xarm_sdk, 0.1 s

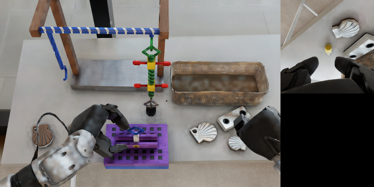R 335 -244 51, 46 -35 -81, 60 80 -1, 28, tips -20 81 124, -18 116 116, -53 60 56. L 297 70 71, 2 -65 -76, 100 4 -1, 38, tips 4 59 128, 3 105 132, 42 40 58. Camera -3 -1 702, 55 5 -83, 6 -100 -2
right.set_servo_cartesian([334.9, -243.5, 50.7, -179.3, 35.4, 143.6])
right.set_gripper_position(247)
right.move_thumb(-20.3, 80.8, 123.8)
right.move_index(-18.5, 115.9, 115.6)
right.move_middle(-53.3, 59.9, 56.5)
left.set_servo_cartesian([296.8, 70.0, 71.1, -179.3, 40.9, 93.0])
left.set_gripper_position(344)
left.move_thumb(3.5, 58.6, 128.4)
left.move_index(3.3, 104.6, 132.2)
left.move_middle(42.3, 40.4, 58.5)

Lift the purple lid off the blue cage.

right.set_servo_cartesian([334.9, -243.5, 50.7, -179.3, 35.3, 143.5])
right.set_gripper_position(307)
right.move_thumb(-20.1, 81.7, 123.6)
right.move_index(-18.3, 115.4, 115.5)
right.move_middle(-53.3, 59.9, 56.4)
left.set_servo_cartesian([296.8, 72.2, 58.3, -179.1, 40.4, 93.1])
left.set_gripper_position(420)
left.move_thumb(3.6, 58.3, 128.5)
left.move_index(3.4, 104.9, 132.3)
